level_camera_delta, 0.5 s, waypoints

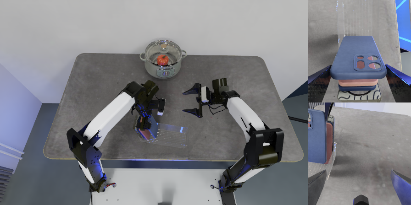R 156 732 445, -90 42 12, 8 -11 99, 87. L -19 733 345, 18 98 -4, -17 -1 -99, 71. Camera 925, 1 86 52, 100 -1 0

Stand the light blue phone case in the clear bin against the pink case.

R505497497500500500501 L501525502503500513459
